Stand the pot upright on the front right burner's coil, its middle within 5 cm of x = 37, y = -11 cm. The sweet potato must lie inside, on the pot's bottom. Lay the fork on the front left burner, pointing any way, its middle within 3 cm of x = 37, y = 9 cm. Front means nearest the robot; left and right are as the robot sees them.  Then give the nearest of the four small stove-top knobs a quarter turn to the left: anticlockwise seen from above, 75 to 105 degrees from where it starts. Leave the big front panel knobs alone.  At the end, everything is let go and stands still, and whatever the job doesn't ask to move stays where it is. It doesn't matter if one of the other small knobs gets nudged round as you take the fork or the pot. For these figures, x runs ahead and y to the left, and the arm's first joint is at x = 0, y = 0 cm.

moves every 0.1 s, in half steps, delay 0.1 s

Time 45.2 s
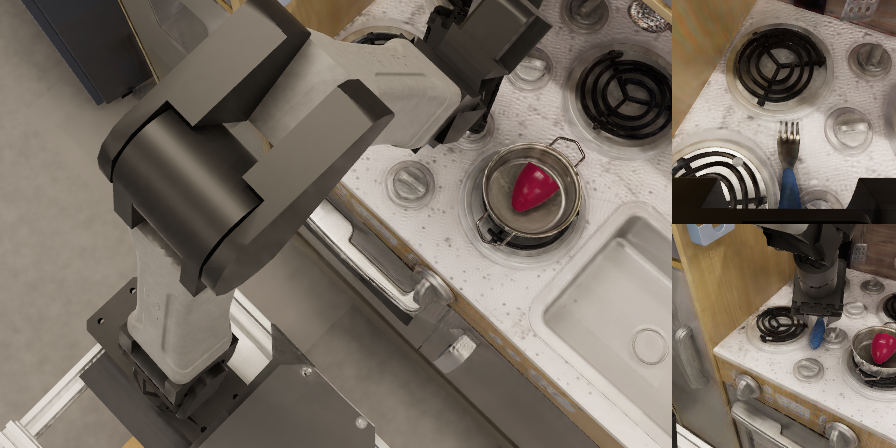C575 R531701336521580556593502463033

R509498492
R509498492
R509498494
R509498492
R509498494
R507496496
R504496499
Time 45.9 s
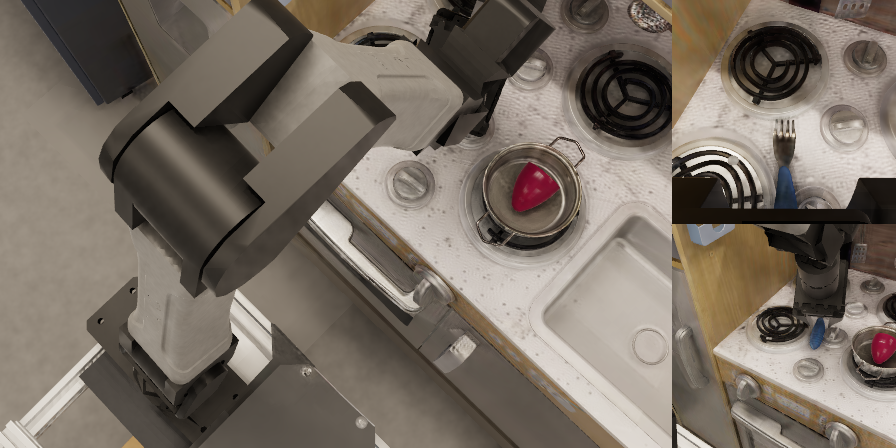C575 R532701335522581555592501462033

R505494503
R505494503
R503494504
R503494505
R503494505
R503494505
R503494504
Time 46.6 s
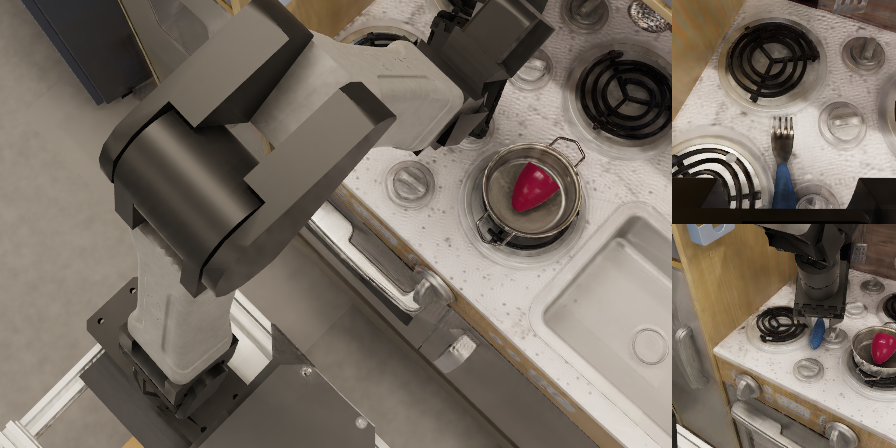C575 R532701335522581554592501461033

R503496504
hold
hold
hold
hold
